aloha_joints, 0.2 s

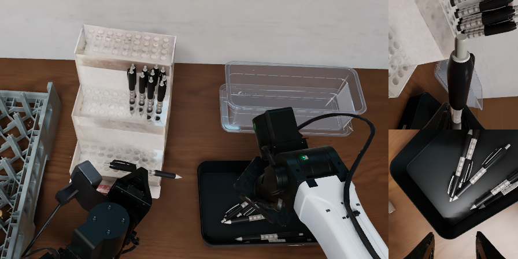R joints 12 85 69 -57 1 50, 315 -195 166, 28 3 -96, -60 -77 -20, 32. L joints -45 86 33 37 -22 -79, 347 8 190, 91 -34 -25, 12 -37 92, 9. Camera 2 -7 879, 53 -10 -84, -4 -100 9
[-0.783, 1.494, 0.573, 0.644, -0.391, -1.375, 0.10, 0.205, 1.489, 1.201, -0.995, 0.024, 0.872, 0.34]

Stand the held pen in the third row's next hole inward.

[-0.616, 1.397, 0.672, 0.465, -0.104, -0.718, 0.00, 0.073, 1.328, 1.003, -0.830, 0.025, 0.123, 0.36]
